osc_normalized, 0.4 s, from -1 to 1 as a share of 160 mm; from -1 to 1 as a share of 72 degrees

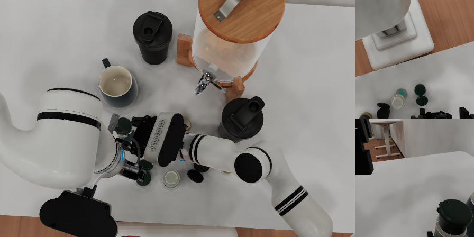R 314 96 78, 28 76 -59, 94 -35 -1, 38. L 219 90 215, -1 -2 -100, 33 94 -2, 59. Camera 154 3 865, 24 -3 -97, -1 -100 3

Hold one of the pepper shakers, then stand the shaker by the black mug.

[0.174, 0.424, -0.209, -0.002, -0.004, 0.003, 1.00, -0.004, -0.001, 0.000, 0.000, 0.000, 0.000, -0.99]
